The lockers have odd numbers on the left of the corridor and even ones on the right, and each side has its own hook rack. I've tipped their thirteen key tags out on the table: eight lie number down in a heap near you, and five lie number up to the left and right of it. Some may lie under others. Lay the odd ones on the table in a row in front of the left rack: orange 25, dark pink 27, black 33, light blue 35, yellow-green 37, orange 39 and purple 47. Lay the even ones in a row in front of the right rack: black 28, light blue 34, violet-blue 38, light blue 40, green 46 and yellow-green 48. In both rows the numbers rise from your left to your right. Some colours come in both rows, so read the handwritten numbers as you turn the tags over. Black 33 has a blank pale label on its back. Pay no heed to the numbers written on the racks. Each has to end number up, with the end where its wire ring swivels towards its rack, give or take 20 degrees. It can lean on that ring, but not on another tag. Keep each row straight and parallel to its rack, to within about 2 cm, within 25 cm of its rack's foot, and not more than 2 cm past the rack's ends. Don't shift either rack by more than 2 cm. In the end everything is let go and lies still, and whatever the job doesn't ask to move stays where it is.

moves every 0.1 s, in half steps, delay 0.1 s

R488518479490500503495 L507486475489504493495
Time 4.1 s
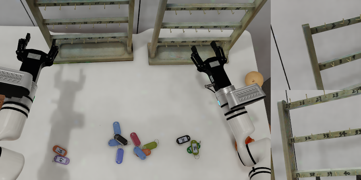C569 R553666347466495594593511534062e571640225 L439652341508519598597519488062e416634209

R474534457481498504495 L513474449479510486495
R480534460484500502491 L515478455483510492491
R486532458486500503491 L519490452483508494491
R477534449483500504491 L526492440481508490491e431446503
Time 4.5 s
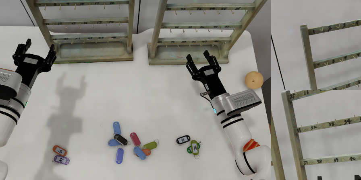C569 R548671341465504594593517534054e572641217 L441648333514529595598511482054e402627208

R474540439481500504491 L531488433481508488491e427438502
R484526458488500503491e514496459 L519494454486506497491
R490522459486500503491e524492462 L527502455486508495491
R489524451481500504493 L532512445483508490494
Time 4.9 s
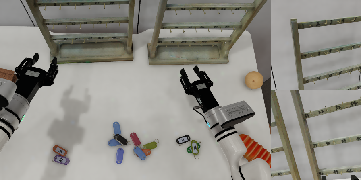C569 R543677331464513592592523533042e573641207 L446647322521539590597501477041e391617209

R484528440482500502500 L537514435479510488500e454440515
R492520459488500501500 L523512456486508495500e462446520
R494514459488498501500 L526514461486510497500
R491512451482498502500 L535522449481510492500
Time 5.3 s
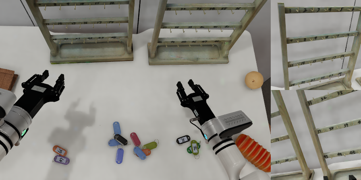C569 R540681322463522590591529530037e577639199 L452649312529548583596491472037e384608211

R490514441480498502500 L540526442479512490500
R500508464488498499500 L524516464488508495500
R500506462486498501500 L526518466486508495500
R495502449482498502500 L537526456479510490500e487442551
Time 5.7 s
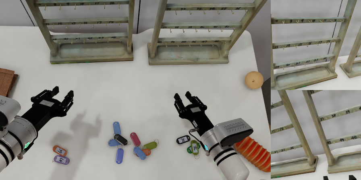C569 R538683313461531587590534528037e584634194 L458654303537555575593481468037e381599216

R495502447482496500500 L537524456481512492500
R501500448478496500500 L535526455479516494500
R500496442476496501500 L539532450471516487500e501430562
R502494460484496498500 L526522466483512494500
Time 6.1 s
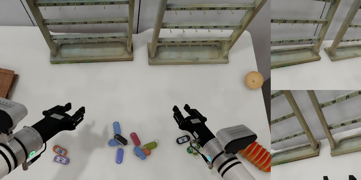C569 R536683302458543580588540525037e595626193 L466659293547563561588468466037e379588226

R502494460480496498500 L526522466481514494500
R499490450474494501500 L535528457471516489500
R502488446472492499500 L533530455469520491500
R505490448470492497500 L533528457469522491500
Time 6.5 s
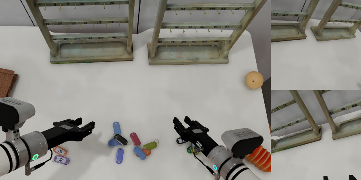C569 R536681292455555571587545520037e607615198 L472665285557569544582455465037e382578236

R503488454472492495500 L528526461469520493500
R502488458472490495500e533420566 L526524465468520495500
R502490460472490495500 L528520465466522496500
R504490464473492493500 L525518468466522496500
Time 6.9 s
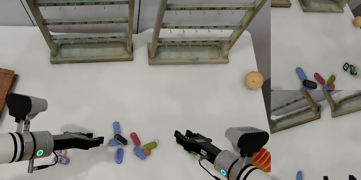C569 R536680282453569555587547515037e615599211 L478670276566573518574442467037e389572247

R503492468473492491500 L521516470468522503500
R501492472473490489500 L517518472469522509500
R501492476475490487500 L519514476476520518500
R500492478477492486500 L517514476477514526500
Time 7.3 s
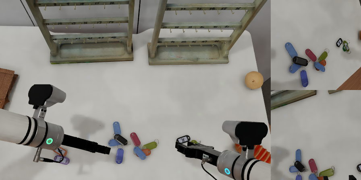C569 R536679274455581536589545509037e615583228 L482674270564577491573437474037e399571257

R498494480478492484500 L516512478488508533500
R496494481478492482500 L514510481496500538500
R497494486482492480500 L516506482502498536500
R497494486482494478500e460492556 L514506483506494535500
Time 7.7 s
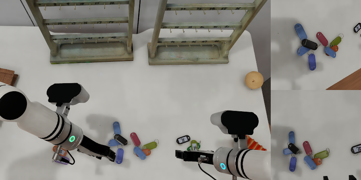C569 R536679268464591519593536506037e608572243 L484677265543588482587454481037e412567265

R496498483482496476500e458510554 L514506485511492533500
R492500483484498476500 L512504485511494529500
R493500489492498485500 L507502489506498519500
R493498493494498485500 L507502493506494519500
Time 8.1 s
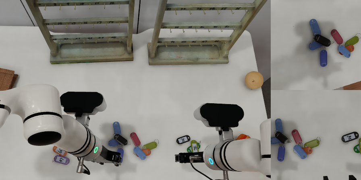C569 R536679265478597508598521505037e599572254 L486678263524597489596475488037e427562269

R499500488490500479500 L505504492509486525500e570492505
R493500491494498483500e460518536 L507502491508494519500
R495500491494500481500e452522537 L507500491510492521500
R497504486493504475500 L505502492513482528500
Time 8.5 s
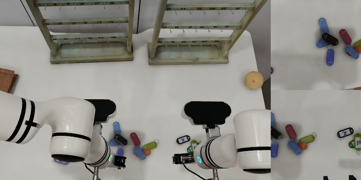C569 R536679263491600503600509503037e591573261 L487679261510599495599490496037e438561269

R493500491496500483500 L507500495508492517500e548514499
R494500497 L500500502503502506500e500520504
hold
hold
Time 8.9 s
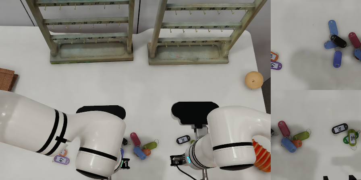C569 R535679262500600500600500502037e583574266 L487679260500600500600500501037e447561269

hold
hold
R504516517500516502500
R508534535500530502500
R510540541498538502500
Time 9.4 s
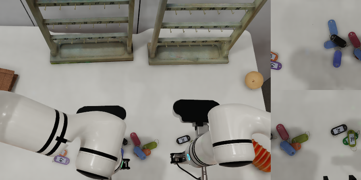C569 R536681265500600500600500495037e584576266 L487679260500600500600500501037e447562269

R506536539498538504500
R506532535498540504500e517538490
R509530531498540504500e515540490
R507528527498540504500
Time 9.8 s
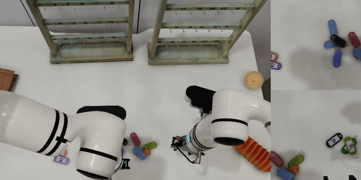C569 R537688273498600499595502469037e586582265 L487679260500600500600500501037e447562269

R505526527498540504500
R501524526498538504500
R502522522496538504500
R500520518496540504500
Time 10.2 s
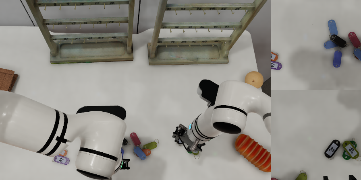C569 R539693278496600499582503444037e588587263 L487679260500600500600500501037e447562269

R500520518496540504500
R501520514496538504500
R501518512498536504500
R499510506498522502500
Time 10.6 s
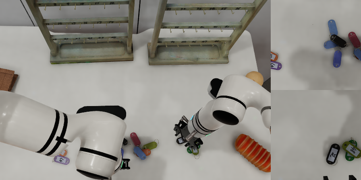C569 R540697282493600497564502423037e588590263 L487679260500600500600500501037e447562269

R497510506498520502500
R497512506498528502500
R500510504498526502500
R498510504498526502500
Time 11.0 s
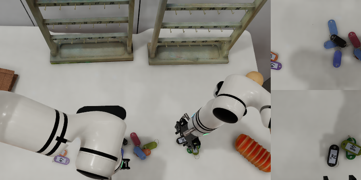C569 R540699283492600497549501413037e588592262 L487679260500600500600500501037e447562269

R497514506496532504500
R498510502498522502500e505520492
R498504500500510502500
R498502498
